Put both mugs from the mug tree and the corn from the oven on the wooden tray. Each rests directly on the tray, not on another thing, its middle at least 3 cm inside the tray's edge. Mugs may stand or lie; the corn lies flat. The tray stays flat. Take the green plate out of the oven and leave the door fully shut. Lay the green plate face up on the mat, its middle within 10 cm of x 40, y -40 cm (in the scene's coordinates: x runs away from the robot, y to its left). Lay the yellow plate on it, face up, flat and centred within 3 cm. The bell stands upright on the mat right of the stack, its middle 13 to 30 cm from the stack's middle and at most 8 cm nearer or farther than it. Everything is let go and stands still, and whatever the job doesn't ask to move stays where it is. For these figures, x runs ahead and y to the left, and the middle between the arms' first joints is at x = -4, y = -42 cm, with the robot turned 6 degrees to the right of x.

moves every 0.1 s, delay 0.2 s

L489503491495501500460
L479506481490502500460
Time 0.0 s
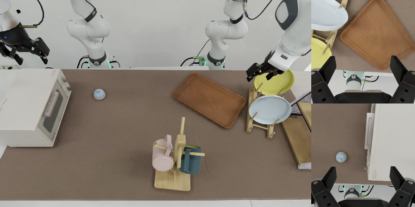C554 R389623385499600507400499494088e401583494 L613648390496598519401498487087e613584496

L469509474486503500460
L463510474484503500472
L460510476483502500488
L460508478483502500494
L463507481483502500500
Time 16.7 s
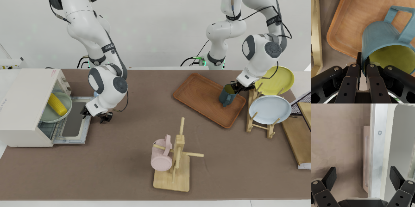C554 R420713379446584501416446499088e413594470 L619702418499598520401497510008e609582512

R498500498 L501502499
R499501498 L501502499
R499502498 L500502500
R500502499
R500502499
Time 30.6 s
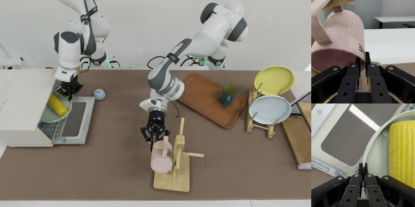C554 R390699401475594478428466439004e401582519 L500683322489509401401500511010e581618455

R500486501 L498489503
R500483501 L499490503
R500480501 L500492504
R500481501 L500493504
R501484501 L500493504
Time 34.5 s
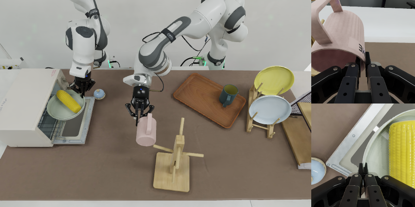C554 R411694403476594477429467437004e402582522 L486678352495539408400494503010e581605467

R546501497500503501497 L531501539515497502490
R546502497500503501497 L533501537515497503490
R547502497500503501497 L536500533514496503490
R547502497500503501497 L538499529513496503490
R546502497501503501497 L539498526513495503490
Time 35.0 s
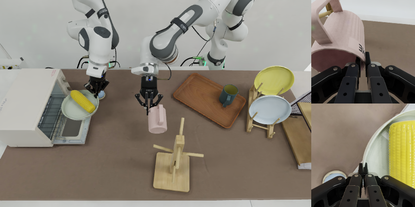C554 R429694403476594477429466438004e405582517 L498680366501558418401492494010e589596477

R547503497501503501497 L538498525512495504490
R547503497 L538497525512495504490
R547503497 L537497524511495504490
R548503497 L537496524512496504490
R548503496 L536495524513497504490
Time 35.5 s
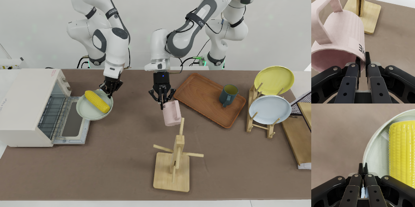C554 R447695403475594477429467437004e409582511 L516683376508572431402492480010e596589487

R547503496 L535495523513498505490
R547503496 L536494521514499505490
R547503495 L536494520515499505490
R546503495499502502497 L536493519516501506490
R546503494499502502497 L536493518517502506490
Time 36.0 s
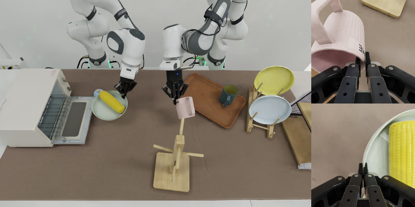C554 R465697405476595479429468437004e413583502 L532686386510586451405494470010e600585498

R546503492498502502497 L537493517519503506490
R546503491498502502497 L537493517520504506490
R546503491498502503497 L535493517522505506490
R546503491498502503497 L533493516522506506490
R547502491497502502497 L531494516522506506490
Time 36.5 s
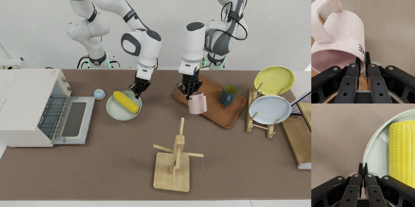C554 R483699406477595480429469437004e419586492 L549687395503598479405496469010e604583505

R548502491497502502497 L529493513523506507490
R547502491497502502497 L528493511523506507490
R547502491497503502497 L529493508523506507490
R548502490497503502497 L529498504523506507490
R548502490497503502497 L529504502524506507490
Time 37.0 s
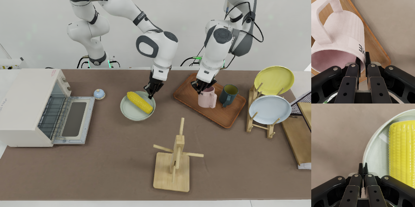C554 R500700406476595480429469437004e426591483 L564688408496599513404499473010e607583505

R548503490497502502497 L526516498523505507490
R549504490497502502497 L523525494521504506490
R548508490497502501497 L512536488513503505490
R547511489497503501497 L503543484507502503490
R533508488497503501497 L497532482502502502490
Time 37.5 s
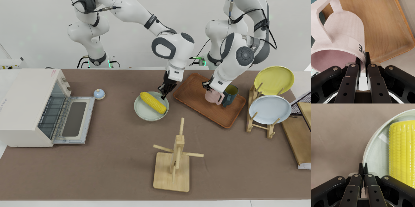C554 R518702407476595480430468437004e435598475 L576693415491591541403500477010e608584496

R525514487497503501497 L495519480
R518517486497503501497 L495507480497501502490
R514518487496503502497 L495501480497501502490
R509518487496503502497 L495501481497501502490
R506515488496503501497 L496502483
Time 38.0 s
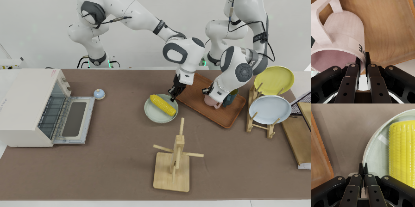C554 R528709407476595481429469436004e443606470 L577701415490589545402500478010e608586489

R503512488496503501497 L497503487
R502508488495502501497 L498503492
R502506487495502500497 L499502497
R503506488495502500497
R503507488495502499497 L501501502
